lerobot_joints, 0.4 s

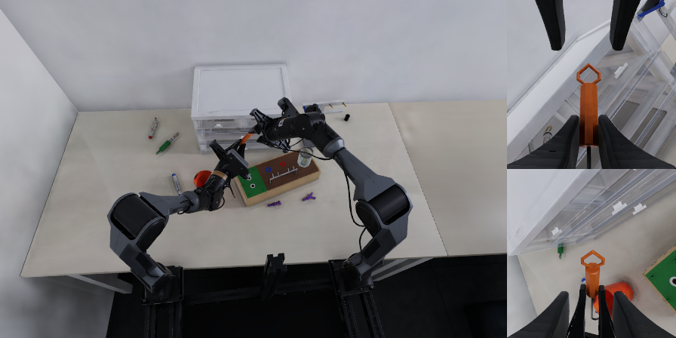R joints 22 97 -88 23 47 53, 375 -14 272, 42 55 -73, -38 -62 -69, 31. L joints -46 98 -38 -20 -52 54, 373 39 223, 89 -44 -9, -38 -63 -67, 14. Camera -159 30 990, 50 -3 -87, -5 -100 1
{"right_j1.pos": 22.1, "right_j2.pos": 96.6, "right_j3.pos": -87.7, "right_j4.pos": 22.7, "right_j5.pos": 46.6, "right_j6.pos": 52.7, "right_grip.pos": 32, "left_j1.pos": -45.6, "left_j2.pos": 97.7, "left_j3.pos": -37.5, "left_j4.pos": -19.6, "left_j5.pos": -51.6, "left_j6.pos": 54.0, "left_grip.pos": 14}

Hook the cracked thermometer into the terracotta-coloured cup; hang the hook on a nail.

{"right_j1.pos": 22.6, "right_j2.pos": 99.0, "right_j3.pos": -88.4, "right_j4.pos": 23.0, "right_j5.pos": 45.2, "right_j6.pos": 52.6, "right_grip.pos": 32, "left_j1.pos": -46.0, "left_j2.pos": 97.8, "left_j3.pos": -37.6, "left_j4.pos": -20.4, "left_j5.pos": -51.8, "left_j6.pos": 54.5, "left_grip.pos": 7}
